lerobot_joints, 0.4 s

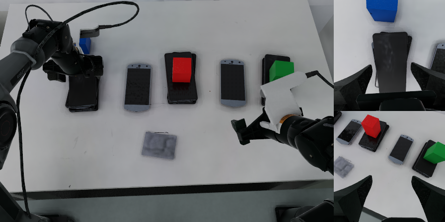R joints 25 61 -30 -6 31 7, 230 -199 115, 52 20 -83, 37 -93 1, 93. L joints -11 109 -75 -1 51 -14, 388 230 51, 13 2 -99, 9 -100 0, 93. Camera -13 11 728, 40 -2 -92, -2 -100 1
{"right_j1.pos": 24.8, "right_j2.pos": 61.0, "right_j3.pos": -29.9, "right_j4.pos": -6.2, "right_j5.pos": 30.9, "right_j6.pos": 6.7, "right_grip.pos": 99, "left_j1.pos": -10.7, "left_j2.pos": 108.7, "left_j3.pos": -75.0, "left_j4.pos": -1.5, "left_j5.pos": 50.9, "left_j6.pos": -14.0, "left_grip.pos": 99}

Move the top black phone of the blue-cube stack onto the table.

{"right_j1.pos": 24.8, "right_j2.pos": 61.0, "right_j3.pos": -29.9, "right_j4.pos": -6.2, "right_j5.pos": 30.9, "right_j6.pos": 6.7, "right_grip.pos": 100, "left_j1.pos": -10.7, "left_j2.pos": 109.1, "left_j3.pos": -73.9, "left_j4.pos": -1.5, "left_j5.pos": 49.7, "left_j6.pos": -14.1, "left_grip.pos": 100}
